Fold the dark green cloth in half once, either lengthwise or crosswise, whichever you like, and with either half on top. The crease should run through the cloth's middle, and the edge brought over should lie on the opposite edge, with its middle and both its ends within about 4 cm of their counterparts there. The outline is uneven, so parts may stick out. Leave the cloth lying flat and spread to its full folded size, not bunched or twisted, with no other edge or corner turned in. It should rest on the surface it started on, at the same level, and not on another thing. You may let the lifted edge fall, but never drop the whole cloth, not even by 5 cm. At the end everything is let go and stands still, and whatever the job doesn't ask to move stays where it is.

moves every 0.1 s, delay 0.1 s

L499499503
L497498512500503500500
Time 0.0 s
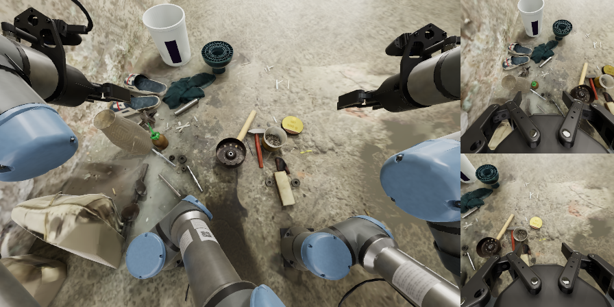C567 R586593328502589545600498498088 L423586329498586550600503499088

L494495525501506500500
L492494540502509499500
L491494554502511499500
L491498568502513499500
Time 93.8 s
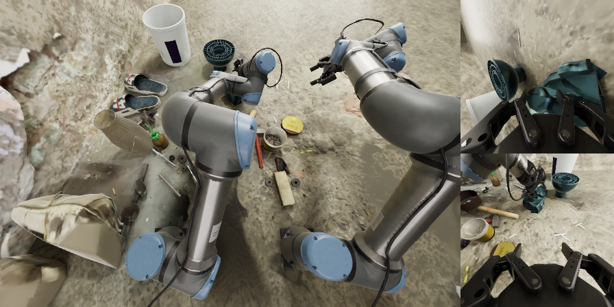C567 R595650418430571512517500599088 L506670440466575556524565428067

L494511509
L492510508
L492509508
L490504507
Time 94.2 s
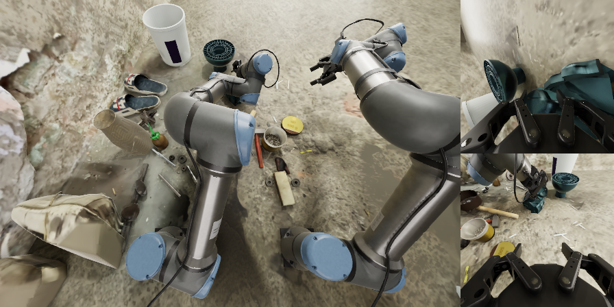C567 R595650418430571512517500599088 L504673443466575556524565428067

L490502507
L489498506
L490497506
L492495503
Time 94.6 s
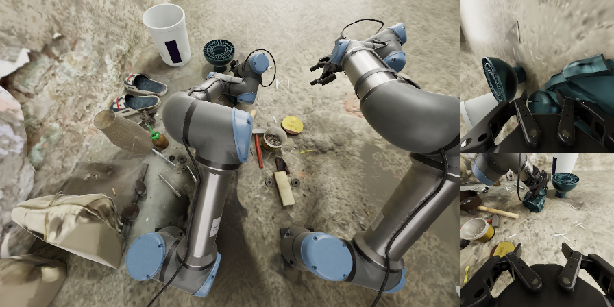C567 R595650418430571512517500599088 L501674445466575556524565428067

L494491501
L495489499
L494488499
L494488500
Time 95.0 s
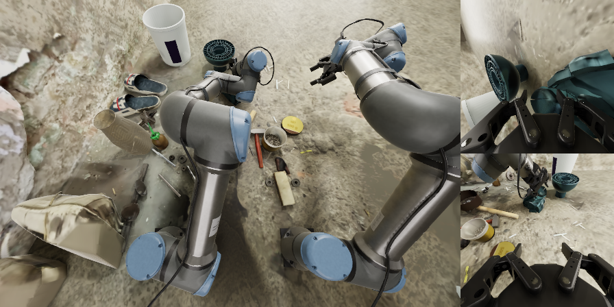C567 R595650418430571512517500599088 L499672445466575556524565428067

L494488501
L494488501
L494488501
L494487501
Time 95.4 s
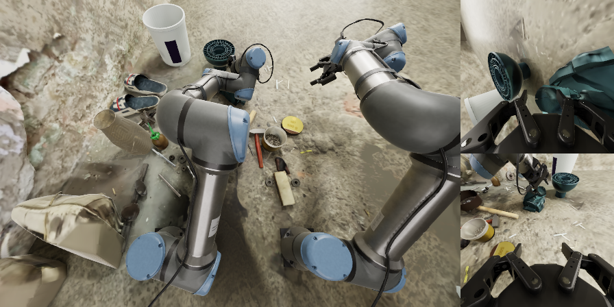C567 R595650418430571512517500599088 L497669445466575556524565428067

L494488501
L496492501
L498495500
L499497500
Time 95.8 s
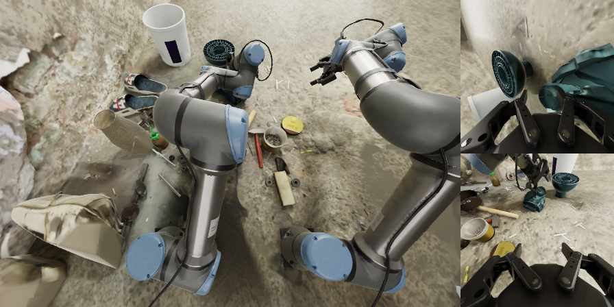C567 R595650418430571512517500599088 L496666446466575556524565428067

L499497500
L499497500
L499497500
hold
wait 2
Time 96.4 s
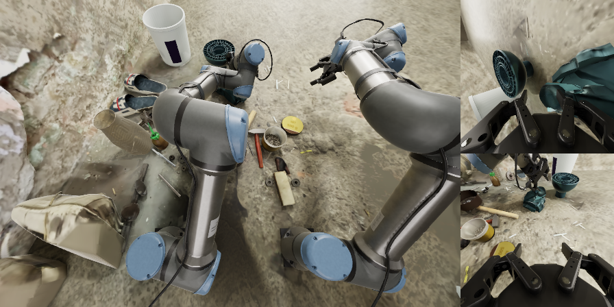C567 R595650418430571512517500599088 L495665446466575556524565428067

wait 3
L503499496
L506498493
L509497490
L509497492
L508499492
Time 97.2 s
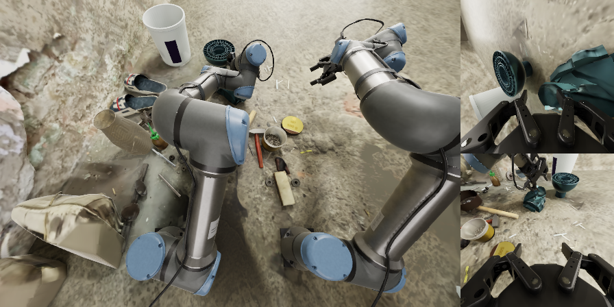C567 R595650418430571512517500599088 L497665443466575556524565428067

L507500493
L507501493
L506500494
L506500494
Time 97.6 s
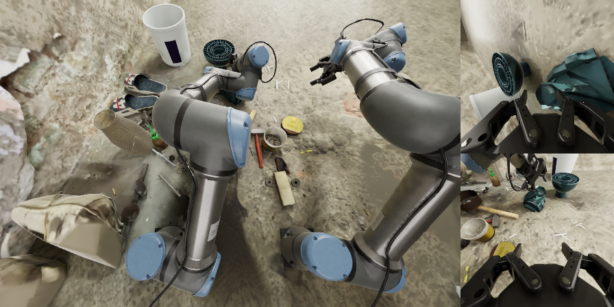C567 R595650418430571512517500599088 L499665441466575556524565428067

L505500495
L505500496
L504500497
L504500497
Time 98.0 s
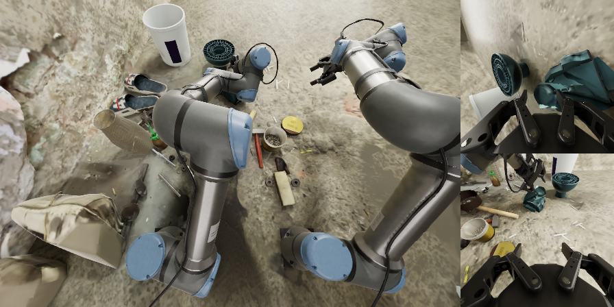C567 R595650418430571512517500599088 L500665439466575556524565428067

L504501497
L504501497
L504501497
L503500497
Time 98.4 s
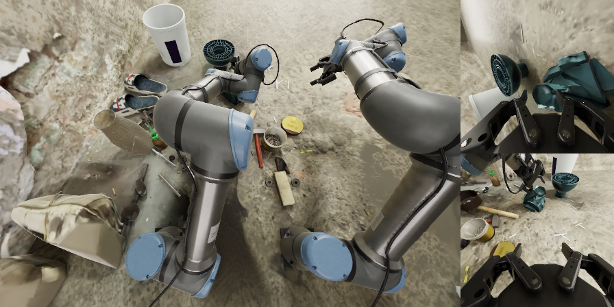C567 R595650418430571512517500599088 L502665438466575556524565428067

L503500497
L503500498
L503500498
L503501498
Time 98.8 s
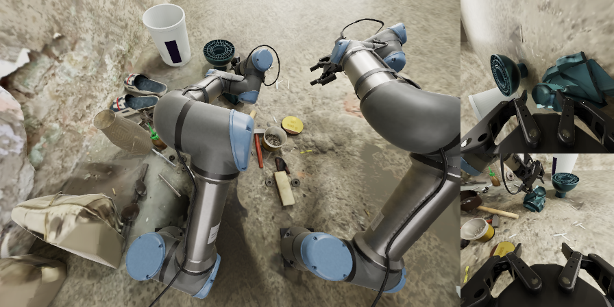C567 R595650418430571512517500599088 L502665437466575556524565428067

L503501498
L503501498
L503501498
L503501497
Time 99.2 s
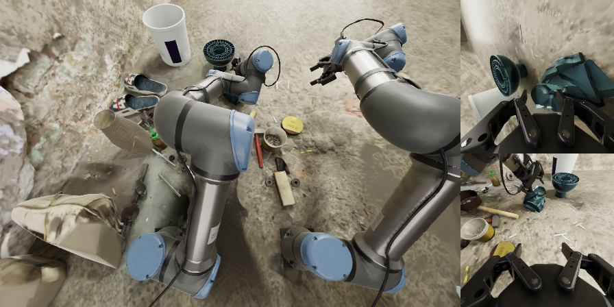C567 R595650418430571512517500599088 L503666437466575556524565428067

L503500498
L503500498
L502500499
hold
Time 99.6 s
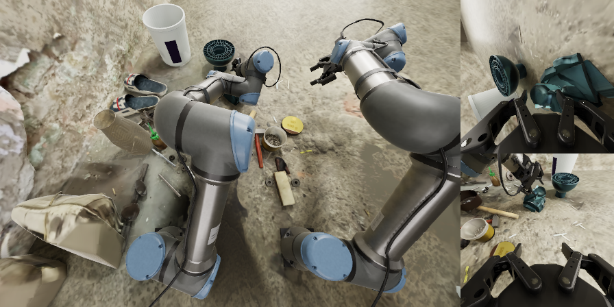C567 R595650418430571512517500599088 L503666436466575556524565428067

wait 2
L497502502504494497500
L493506504507487493500
L490510506509482490500
L489513506508482490500
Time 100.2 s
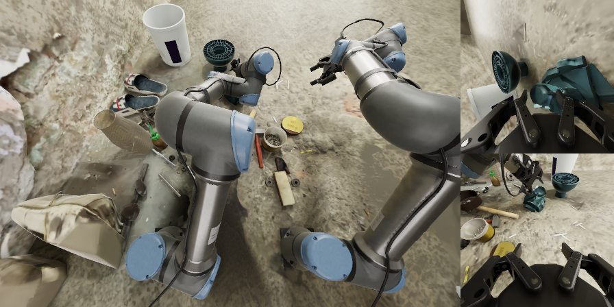C567 R595650418430571512517500599088 L502667437464574557534567434067

L489511507508482490500
L489511506508482490500
L490511506508482490500
L490511506508483490500
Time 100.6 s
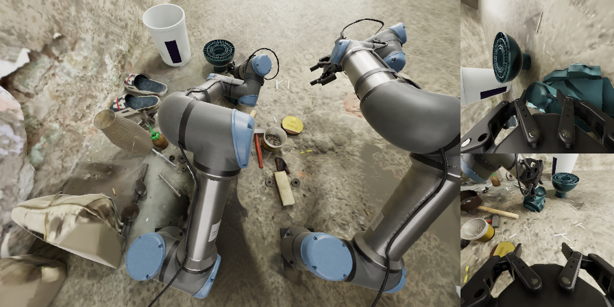C567 R595650418430571512517500599088 L499670439461573556556568452067

L491511506505489493500
L490511506502494497500
L491512507
L491512507
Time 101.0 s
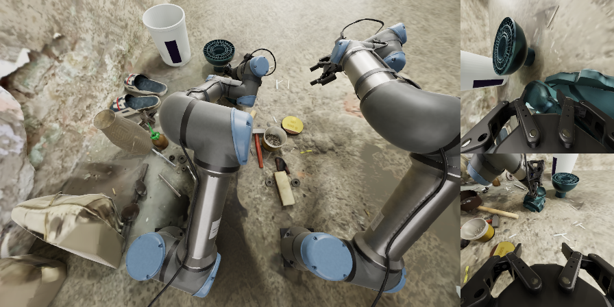C567 R595650418430571512517500599088 L496673440459572556566566464067

L491511507
L492508507
L492506507
L492505507
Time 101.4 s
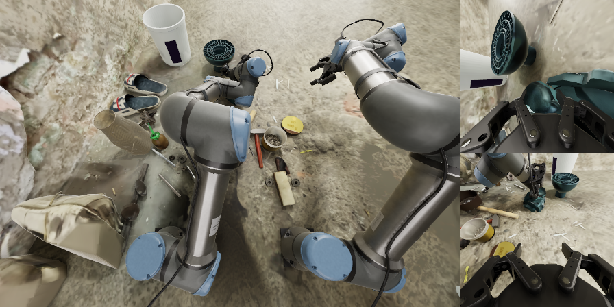C567 R595650418430571512517500599088 L493675442458572555566566464067

L491504507
L492504507
L493501506
L494498506
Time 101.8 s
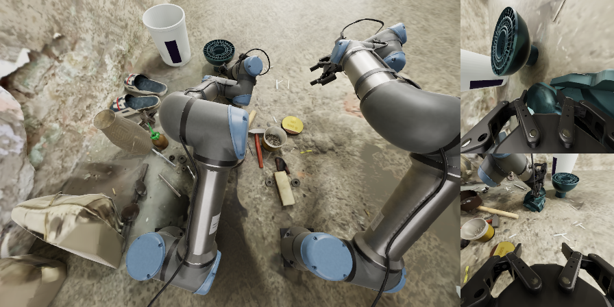C567 R595650418430571512517500599088 L490676445459572556566566464067

L494496506
L495495506
L496494506
L496494505
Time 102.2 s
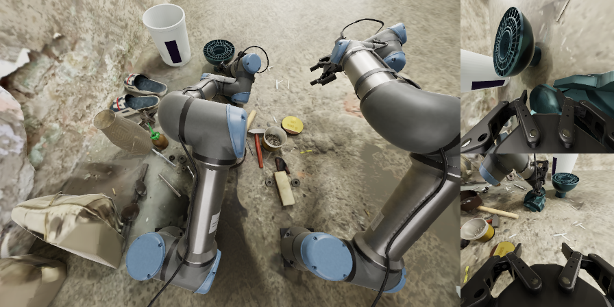C567 R595650418430571512517500599088 L489674447458572555566566464067

L496493506
L496493506
L496491507
L496493506
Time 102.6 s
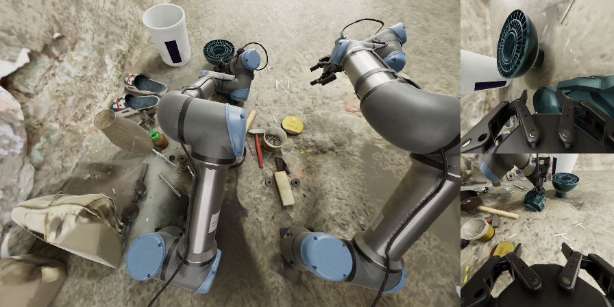C567 R595650418430571512517500599088 L487672449458572555566566464067

L495492506
L496492506
L497495504
L498497503
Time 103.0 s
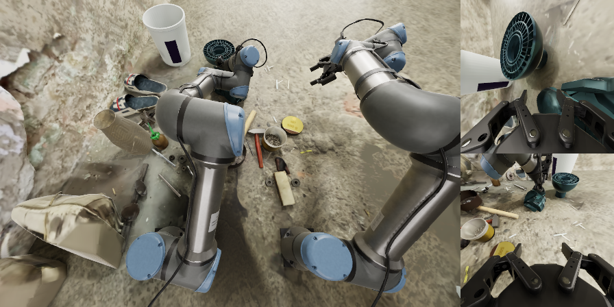C567 R595650418430571512517500599088 L486669451458572555566566464067

hold
hold
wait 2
L503487490500504497522
L506473480499507494522
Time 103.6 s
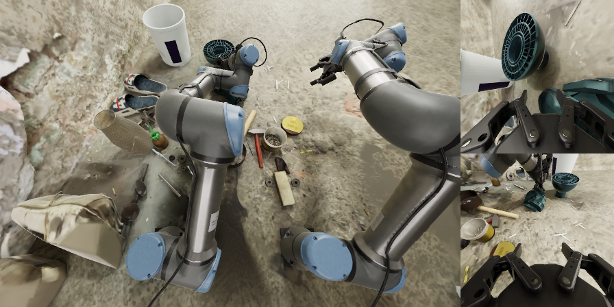C567 R595650418430571512517500599088 L486669451459572555566565464067

L503466472498510492520
L498469474497511492508
L493479478497513490500
L492485483497515488500
